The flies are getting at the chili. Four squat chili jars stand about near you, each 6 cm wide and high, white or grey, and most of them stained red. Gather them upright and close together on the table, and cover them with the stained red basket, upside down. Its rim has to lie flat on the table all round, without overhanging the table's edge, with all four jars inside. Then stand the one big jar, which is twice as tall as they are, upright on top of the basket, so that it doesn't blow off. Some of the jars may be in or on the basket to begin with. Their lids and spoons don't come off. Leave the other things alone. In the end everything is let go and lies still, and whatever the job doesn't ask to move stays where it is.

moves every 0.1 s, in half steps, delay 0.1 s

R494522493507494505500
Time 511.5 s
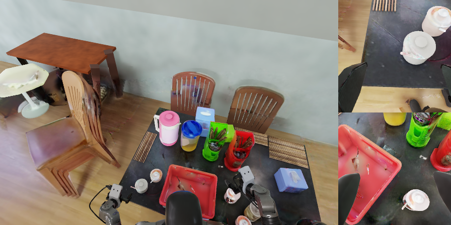C548 R581712339465562570591506541082e596692267 L445752335527560575595497469082e455737267

R488544486511488509500
R478570486517480512491
R467584490518472510491
R462592501516468509490
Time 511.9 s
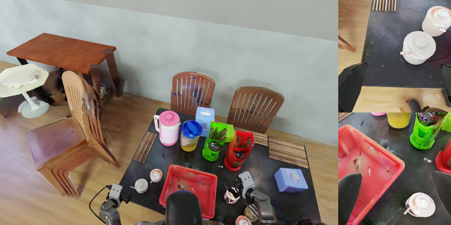C548 R580720337458554573589507546076e595697263 L445752335527560575595497469082e455737267

R459594509514466508495
R459590519508466506492
R461590525506466502494
R458582532499464497492
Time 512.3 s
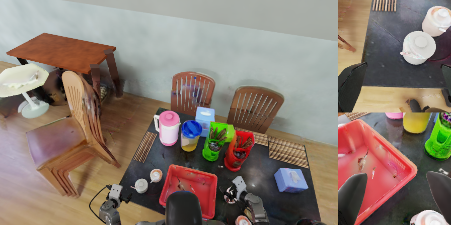C548 R575735341443545569579506562065e595706265 L445752335527560575595497469082e455737267

R456578536496464494495
R456568536491464490493
R458562537488464486495
R459552535484464482493
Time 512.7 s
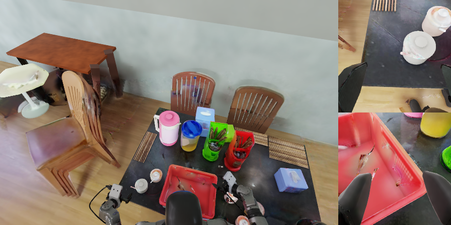C548 R567745350431546556564503577056e595712280 L445752335527560575595497469082e455737267

R459546535481466479495
R457544534476466475500
R455538535476466470500
R450536535474464465500
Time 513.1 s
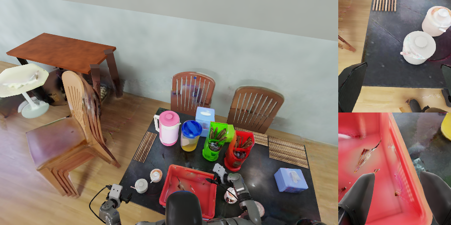C548 R558751358426557536546504589050e591716297 L445752335527560575595497469082e455737267

R446536534473464462500
R459532524476472466500
R474526515480478470500
R493514506491488481500
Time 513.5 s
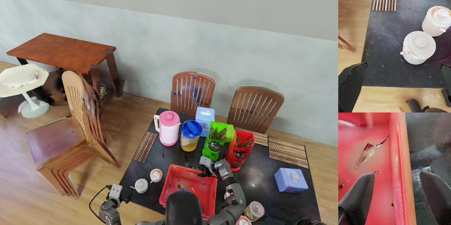C548 R547756365433574512528510595050e581716313 L445752335527560575595497469082e455737267

R498502504498494490500
R501494503
R498488506
R498488506
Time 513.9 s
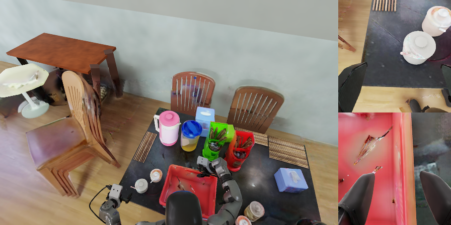C548 R547759364438578507526513596050e578715316 L445752335527560575595497469082e455737267

R495486507
R496490505
R497492503
R499496502
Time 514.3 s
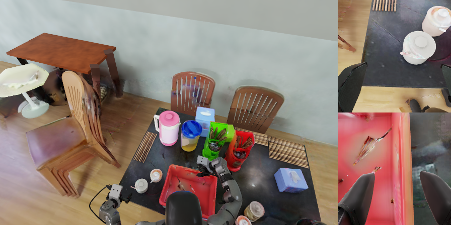C548 R546758365438578507525512596050e578715317 L445752335527560575595497469082e455737267

hold
hold
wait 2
R484522502
R466542503
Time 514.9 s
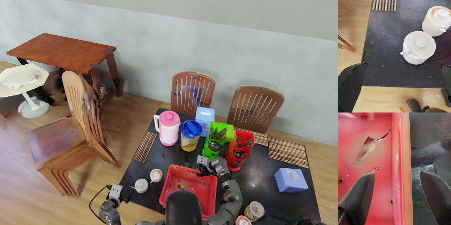C548 R546758365438578507525511596050e577715317 L445752335527560575595497469082e455737267

R455558503500502500493
R456564501500504500493
R474544500501502498460
R489522500501502498460
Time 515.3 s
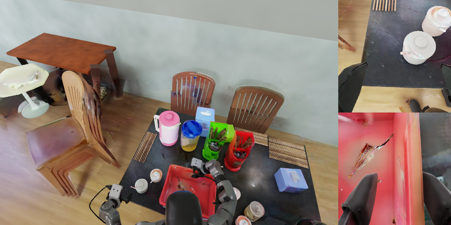C548 R539765365437577507525512596044e573719318 L445752335527560575595497469082e455737267

R498508499499500497470
R497506497498500499490
R497506497
R497506497
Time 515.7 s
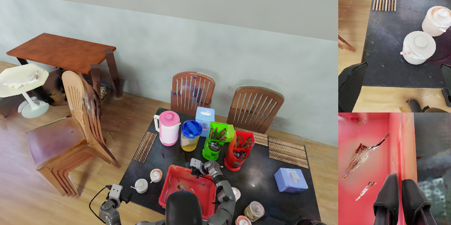C548 R538767366438578509526510596003e573720318 L445752335527560575595497469082e455737267

R497506497
R503468499507498499498
R507430503517498496498
R508404508531498494498
R503396514541498496498
